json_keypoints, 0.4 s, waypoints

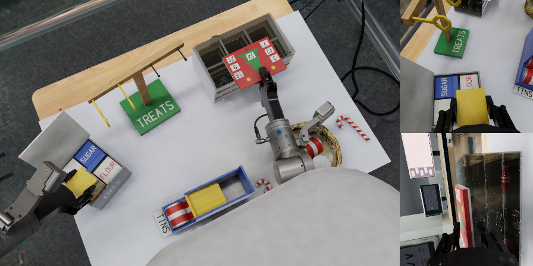R 413 -284 106, 95 -24 -18, -18 4 -98, 28. L 342 202 184, 32 -65 -69, -90 -43 -1, 45. Camera 123 31 1012, 24 -12 -96, -44 -90 0
{"right": {"points": [299.1, -254.9, 128.2, 417.7, -285.4, 129.9, 409.1, -283.3, 82.5]}, "left": {"points": [303.8, 280.4, 266.4, 313.1, 187.9, 183.9, 371.5, 216.1, 184.4]}}

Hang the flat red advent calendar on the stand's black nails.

{"right": {"points": [299.2, -254.8, 128.4, 417.7, -285.3, 129.7, 409.2, -283.2, 83.0]}, "left": {"points": [303.4, 280.7, 255.4, 333.1, 197.7, 173.4, 351.1, 206.4, 173.5]}}
